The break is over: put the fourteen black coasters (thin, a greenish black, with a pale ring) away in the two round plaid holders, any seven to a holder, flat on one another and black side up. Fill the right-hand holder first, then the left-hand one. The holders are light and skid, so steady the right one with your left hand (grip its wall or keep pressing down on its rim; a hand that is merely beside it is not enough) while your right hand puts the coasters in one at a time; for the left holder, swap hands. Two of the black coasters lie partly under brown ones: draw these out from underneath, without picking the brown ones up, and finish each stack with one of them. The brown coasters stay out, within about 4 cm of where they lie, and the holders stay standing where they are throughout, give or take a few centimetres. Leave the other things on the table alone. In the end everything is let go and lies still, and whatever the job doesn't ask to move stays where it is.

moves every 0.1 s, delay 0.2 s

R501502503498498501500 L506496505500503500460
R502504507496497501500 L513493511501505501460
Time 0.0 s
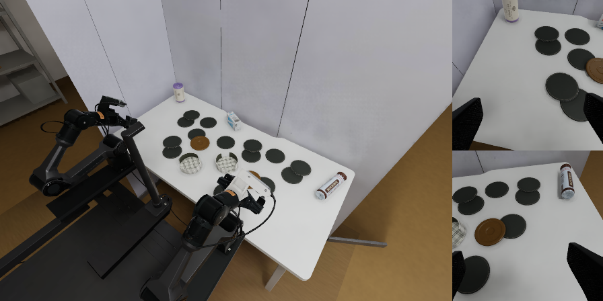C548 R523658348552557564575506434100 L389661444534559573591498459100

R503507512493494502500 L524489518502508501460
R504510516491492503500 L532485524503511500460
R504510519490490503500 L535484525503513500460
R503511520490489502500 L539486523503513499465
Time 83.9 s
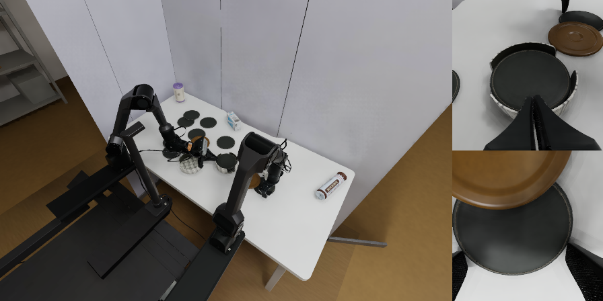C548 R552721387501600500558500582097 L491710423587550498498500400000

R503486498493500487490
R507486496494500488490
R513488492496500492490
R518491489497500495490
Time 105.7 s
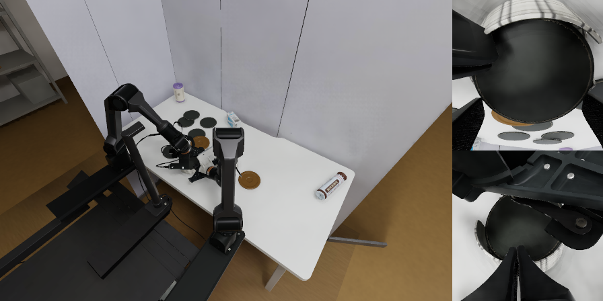C548 R464710412437547562570500571000 L457709427504589546400502505097

R504503501499501498500 L498502499
R504503501499501498500 L498502499
R504503501 L498502499
R504503501 L499496505498500500500
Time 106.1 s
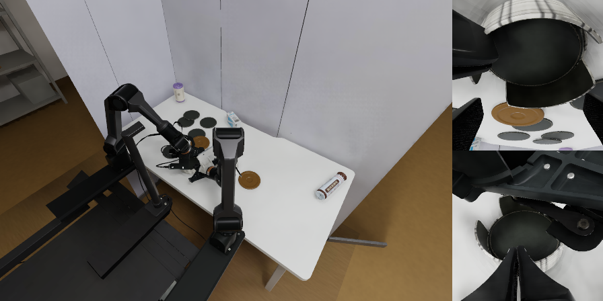C548 R464710412437547562570500571000 L457709427504589546400502505099

R503503501 L499490511496500500500
R504503501 L494484522490499500500
R503503500 L489480529485497501500
R503503501 L491486522489498501500
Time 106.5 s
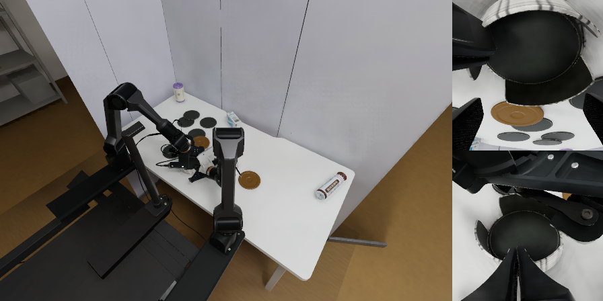C548 R464710412437548562570500571000 L456708429504590544400502504099

R504503501 L483494519487497501500
R503503501 L475501518484495500500
R503503501 L468504522482493500500
R504503501 L467505524483492499500
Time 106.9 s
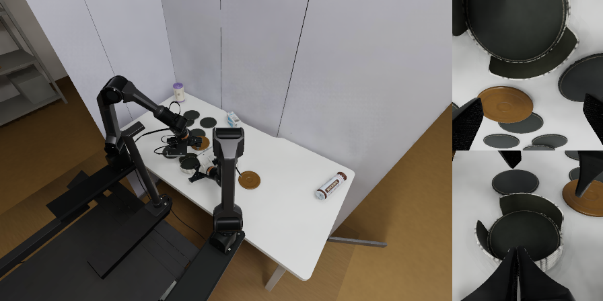C548 R464710412437548562570500571000 L451704437501595530400501499099

R504503501 L473504520487493499500
R503503501 L474505519489493498500
R503503501 L474506519491493498500
R503503501 L476507519493494498500
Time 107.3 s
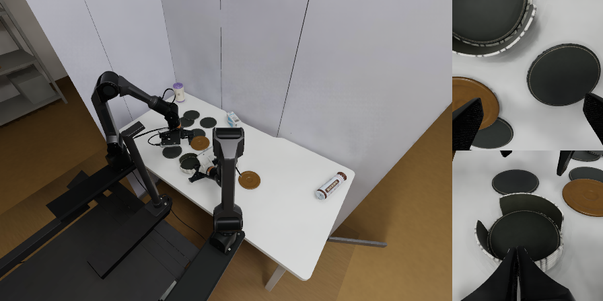C548 R464710412437548562570500571000 L440706445497599512401499488099

R504503500 L481505516495496498500
R503503500 L485504513496497498500
R503503501 L488503510497497498500
R503503500 L490502509498497499500
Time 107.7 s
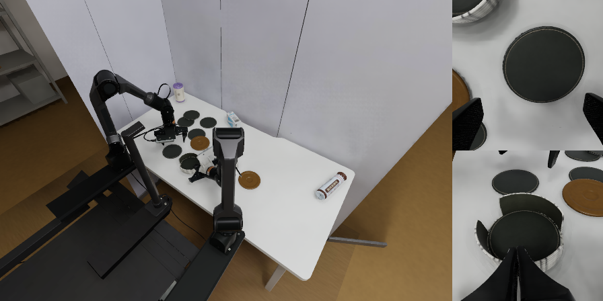C548 R464710412437548562570500571000 L432709451498600504402498480099

R503503500 L492502508498498499500
R503503500 L493501507
R503503501 L493502506499498499500
R503503501 L493502505
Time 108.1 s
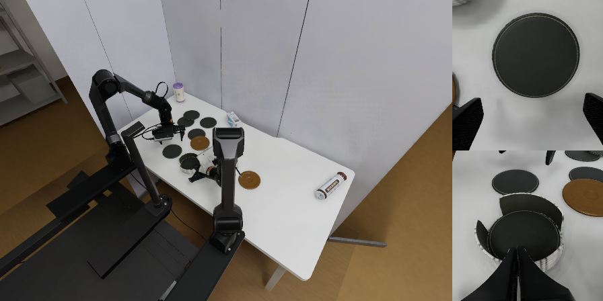C548 R464710412437548562570500571000 L429710453498600502403499477099

R503503500 L494502505499498499500
R503503500 L495501505
R503503500 L497501503
R503503500 L498500501
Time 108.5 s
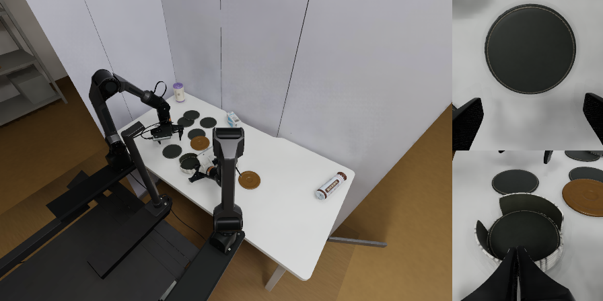C548 R464710412438548562570500571000 L427711455499600501403499475099

R503503500
R503502501
R502501501
R502501501
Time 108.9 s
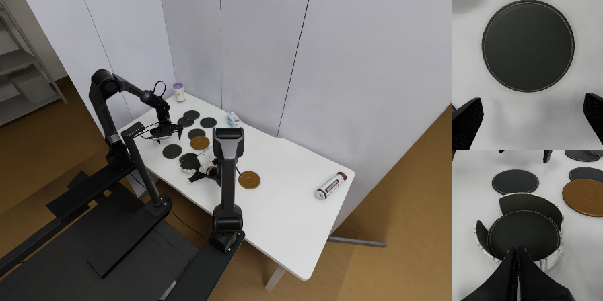C548 R464710412438548562570500571000 L426711456499600501403499475099

hold
hold
hold
hold
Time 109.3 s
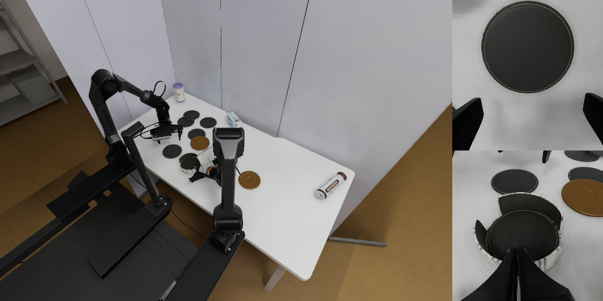C548 R464710412438548562570500571000 L426711455499600500403499475099

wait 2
L501508501
L501515501
L501522501
L501525500
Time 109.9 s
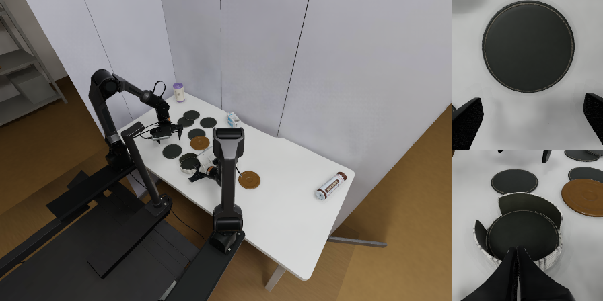C548 R464710412438548562570500571000 L426711455499600500403500475099

L501521499
L500516497
L500511493
L501508490
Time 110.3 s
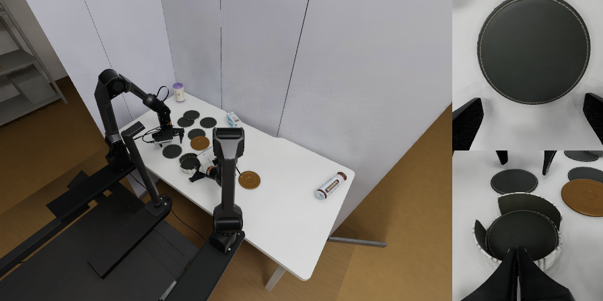C548 R464710413438548562571500571000 L427718456501600501403501475099

L502506488
L502505487
L501505490
L500506494
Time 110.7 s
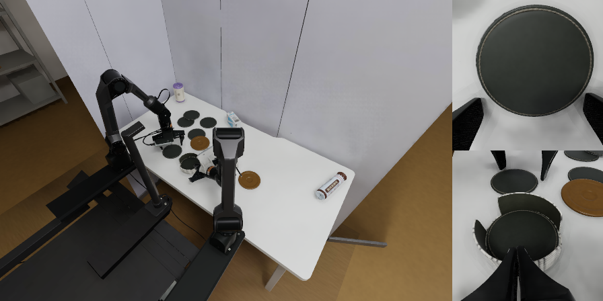C548 R464710413438548562571500571000 L428720453501600501403501474099

L499505497500500501481
L499505498500500501481
L498504498499500502484
L498504498499500502484
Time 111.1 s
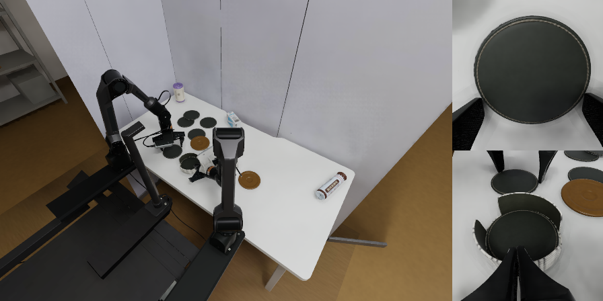C548 R464710413438548562571500571000 L428720452501600500403501474097

L498504498499500502484
L499497498
L499490498
L505478495501502501490
L513467492502504501490
L527463484505507502490
L537464479507509503490
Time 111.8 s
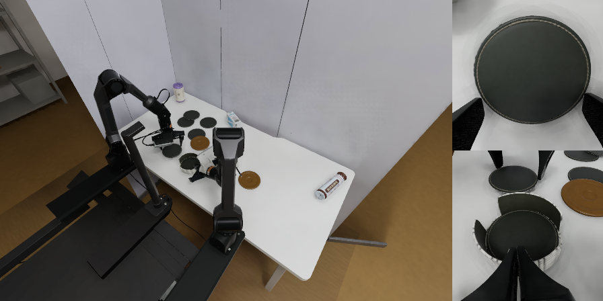C548 R464710413438548562571500571000 L428716450500600501403501475097

L538470478510509503490
L535476480511507503490
L529482484510506502490
L519489491507504502490
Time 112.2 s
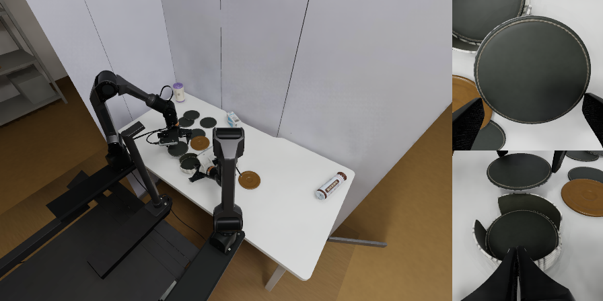C548 R464710413438548562571500571000 L440705444500600508401501485097

L515495493509503503490
L515498493510503503490
L516498493511503502490
L514498494510502502490
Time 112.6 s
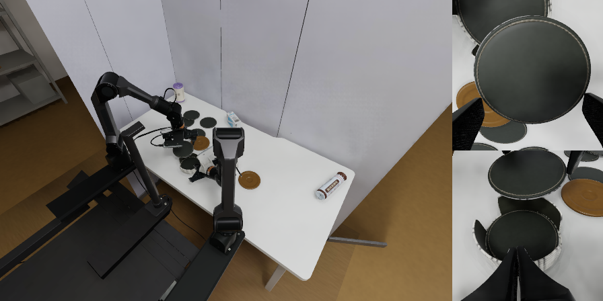C548 R464710413438548562571500571000 L448702440500599517400501491097

L511498496508502502490
L510499497507501501490
L509500498507501501490
L509501498508501501490
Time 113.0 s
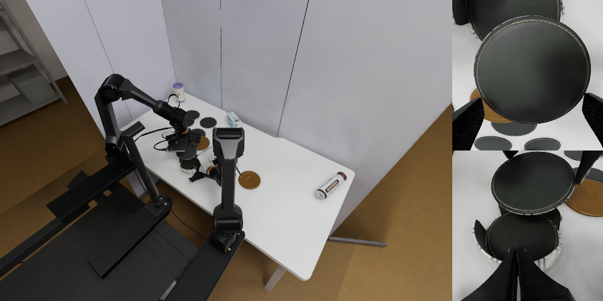C548 R464710413438548562571500571000 L452701437499597526400500495097

L509501498508501501490
L508501498508501501490
L506500499506501501490
L504499500504500501490
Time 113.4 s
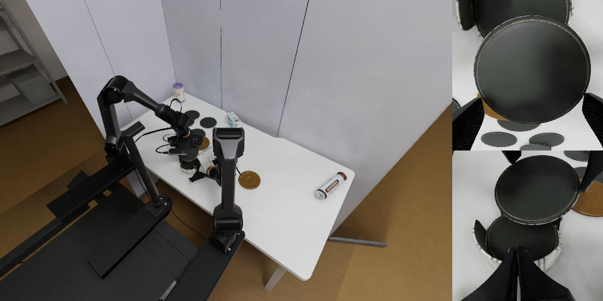C548 R464710413438548562571500571000 L454702436499595532400500496097

L503499501
L502499501
L502499501
L502499501
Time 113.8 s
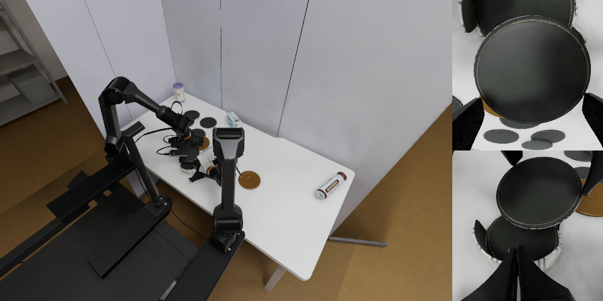C548 R464710413438548562571500571000 L455702436499594535400500497097

L502499501
L502499501
L502499501
hold
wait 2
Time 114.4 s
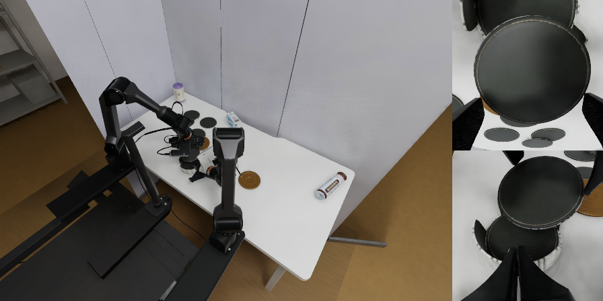C548 R464710413438548562571500571000 L455702436498593536400500497097

hold
L500505495501500500490
L500510490502500499490
L500515486503501499490
L500518484503501499490
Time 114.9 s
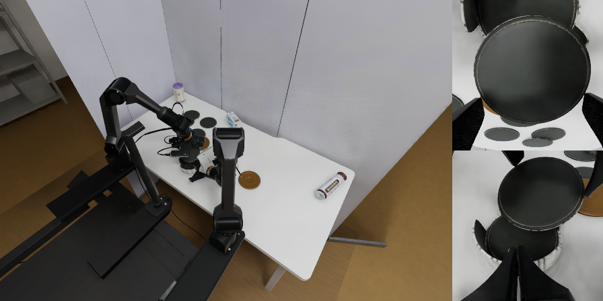C548 R464710413438548562571500571000 L456703435498593537400500496097

L500516485
L500513486
L499509488
L499508490
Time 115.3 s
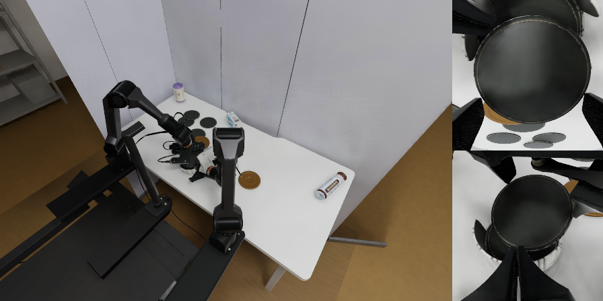C548 R464710413438548562571500571000 L456707431499591541400500497097

L499507491
L498506493
L499505495
L499504497
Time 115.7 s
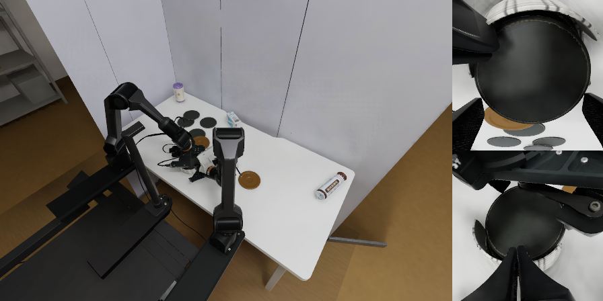C548 R464710413438548562571500571000 L456709428499591541400500497097

L499503498499500500514
L499503499
L499503499
L499502499
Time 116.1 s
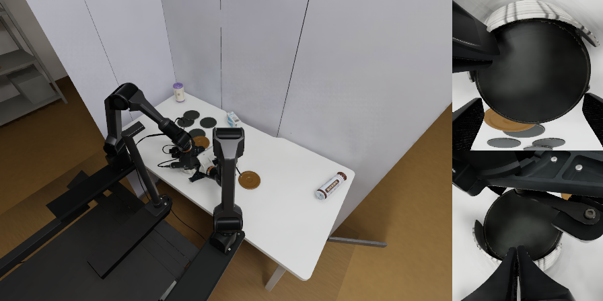C548 R464710413438548562571500571000 L456709427499591541400500497098

L499502499
L499502499
L499497505497501500500
L498491512494501500500
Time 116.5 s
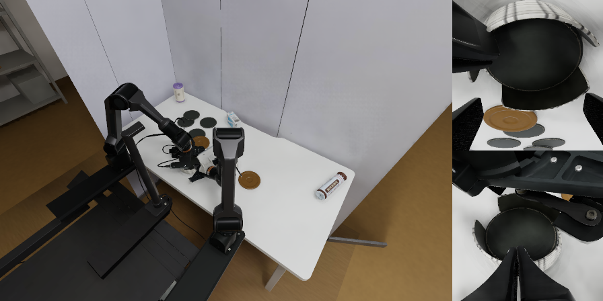C548 R464710413438548562571500571000 L456709427499591541400500497099

L502483521490496499500
L506478527486491499500
L513481524486485498500
L515486519487482498500
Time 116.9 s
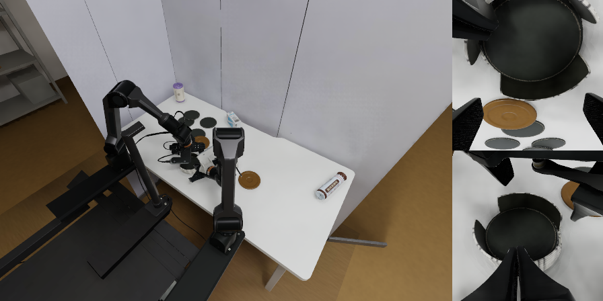C548 R464710413438548562571500571000 L456706431498594535400500494099

L516490515488480497500
L515494514487479498500
L516496514488479498500
L516496514489478497500
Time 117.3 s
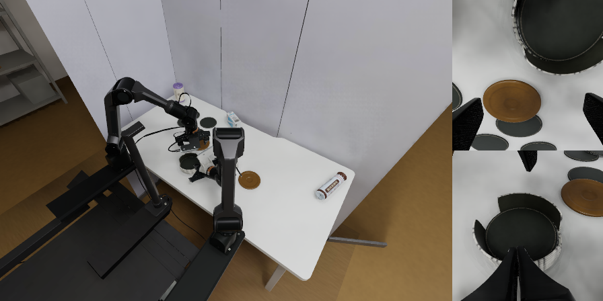C548 R464710413438548562571500571000 L462701439496598521404502473099

L517498514490478496500
L518500515491477496500
L518503516492476496500
L519504517493475496500
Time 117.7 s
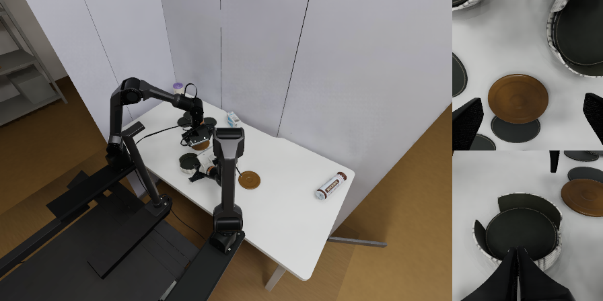C548 R464710413438548562571500571000 L468701444496599510413501451099

L519507517494474496500
L520508517495474496500
L520510517496474497500
L520510518496474497500
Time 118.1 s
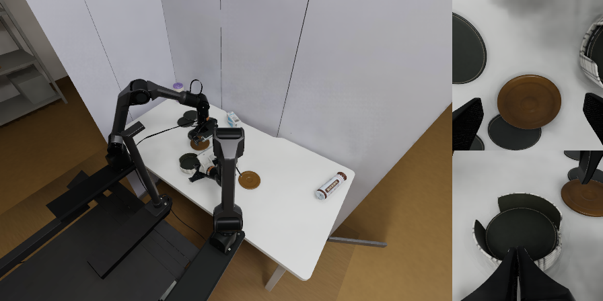C548 R464710413438548562571500571000 L475703450499600503430501429099

L520510518496474496500
L520509518497475496500
L514506512498482497500
L513504511498484497500
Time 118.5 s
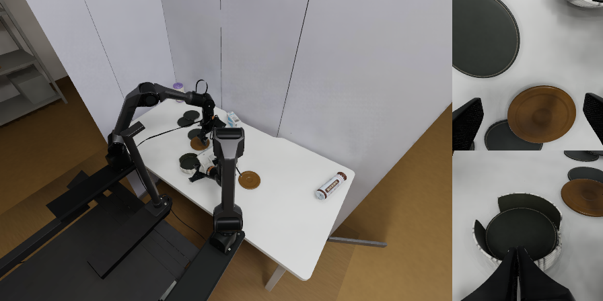C548 R464710413438548562571500571000 L482707456501600500452501412099

L512504510498485497500
L512504511498485497500
L509503509498488498500
L508502508498490498500
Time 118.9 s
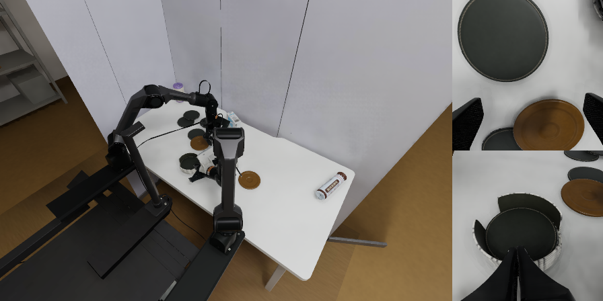C548 R464710413438548562571500571000 L486710460503600500468501405099

L507501506499491498500
L507501506499491498500
L507501507499491498500
L508501508499491497500
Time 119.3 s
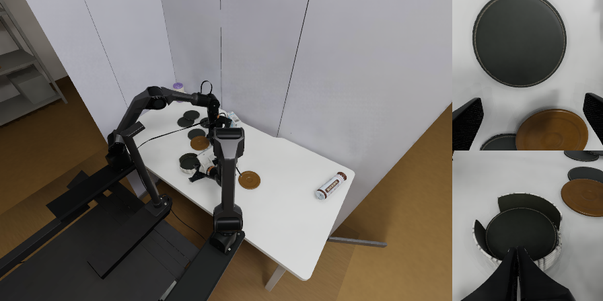C548 R464710413438548562571500571000 L488711462504600500478501402099

L505500506499493498500
L504499504499495498500
L503498502499497498500
L502497502
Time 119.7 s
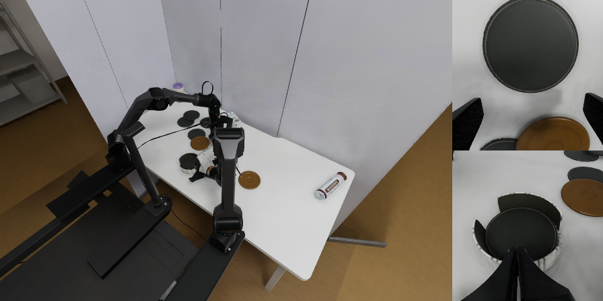C548 R464710413438548562571500571000 L490712464505600500486501401099

L502497502
L502498502
L502497502
L501497502
L502497502
L502497502
L502497501
L502497502
L502497502
L502498501
L502504501499499500500
L503510501499498502500
L503514500500498504500
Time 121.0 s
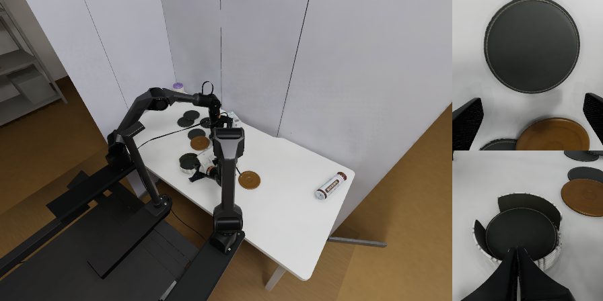C548 R464710413438548562571500571000 L490713464505600500486501401099

L502516499500498505500
L503513499500500503500
L504510499
L508504499
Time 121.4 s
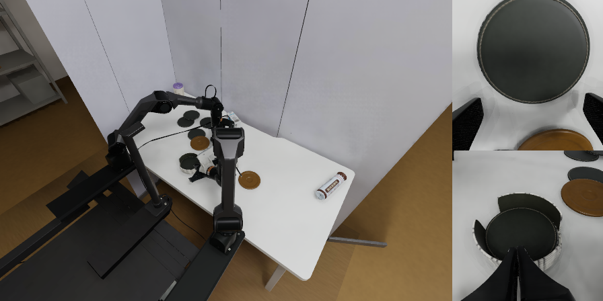C548 R464710413438548562571500571000 L491718464501600500488500401099

L512500499
L514499498
L513499498
L508501498
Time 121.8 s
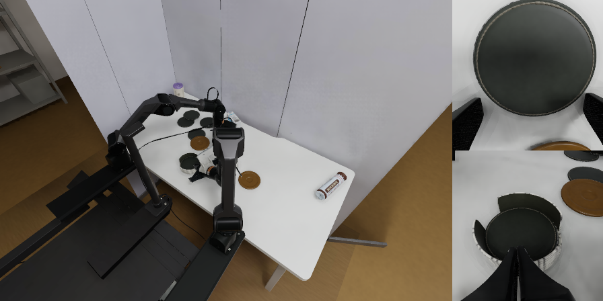C548 R464710413438548562571500571000 L493720464500600500488500401099

L505502499
L502502499500499500481
L502502499500499500481
L501502500500499500484
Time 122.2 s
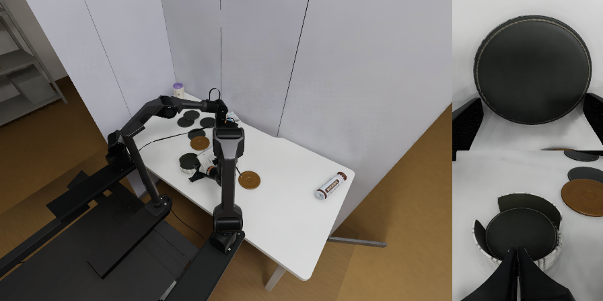C548 R464710413438548562571500571000 L496720463500600500487500401098

L501502500500500500484
L501502500500500500484
L501492499500500499490
L500483499501501498490
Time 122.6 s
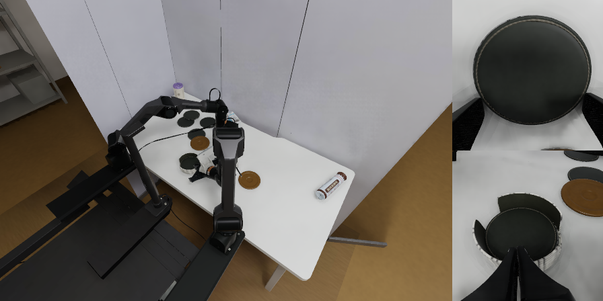C548 R464710413438548562571500571000 L496720463500600500488500401097

L488479497501509500490
L478475496500516502490
L471477495501523502490
L468481496501525501490
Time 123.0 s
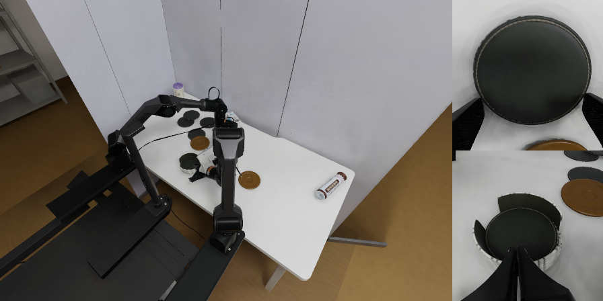C548 R464710413438548562571500571000 L493717462499600500484500401097

L467485497502526501490
L469486499502526500490
L469485500502526499490
L468485499502526499490
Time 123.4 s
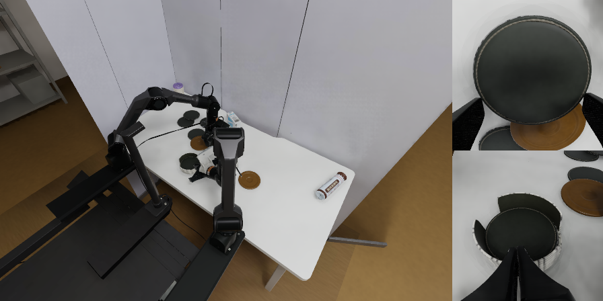C548 R464710413438548562571500571000 L481712459493600500458497409097

L468485499503526499490
L469486499503526499490
L469487498503526500490
L469487498503526500490
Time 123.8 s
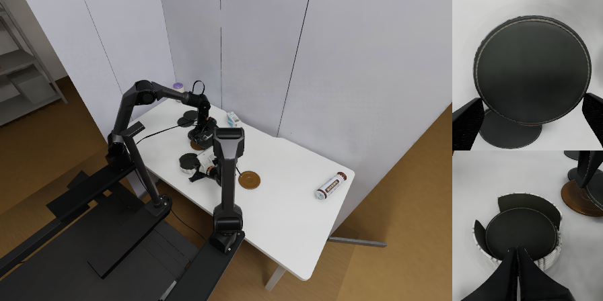C548 R464710413438548562571500571000 L469708457492600502434497425097

L472488493504526500490
L475490488505525500490
L482492480508525501490
L488494473509525502490
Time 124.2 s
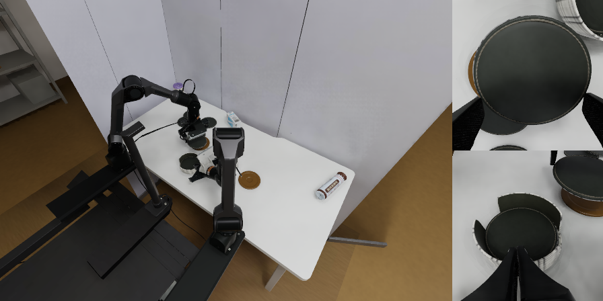C548 R464710413438548562571500571000 L458705455492599507416497446097

L495495471510522501490
L498497474509517500490
L500497478508513499490
L501498483506509499490
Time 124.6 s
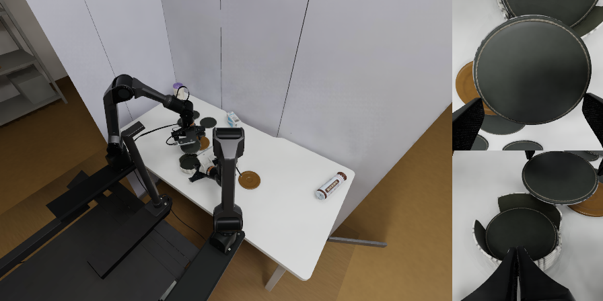C548 R464710413438548562571500571000 L454703446491598519404497471097

L501498486505507499490
L501498489504506499490
L501498490504505499490
L500498491503504499490
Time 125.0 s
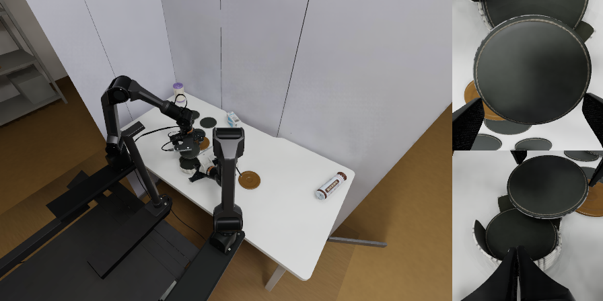C548 R464710413438548562571500571000 L454703440493596526402498482097

L500498492503504499490
L499498492503504499490
L499498493502504499490
L499498496
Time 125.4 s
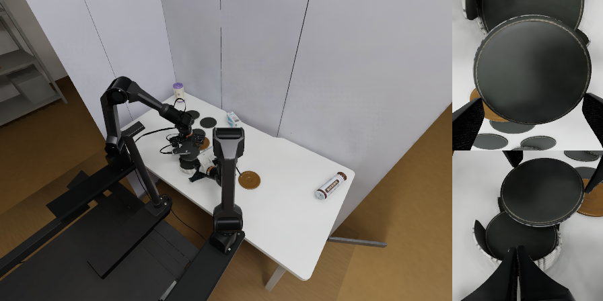C548 R464710413438548562571500571000 L454703437495595530401499487097

L499498498
L499498499
L499498500
L500498500
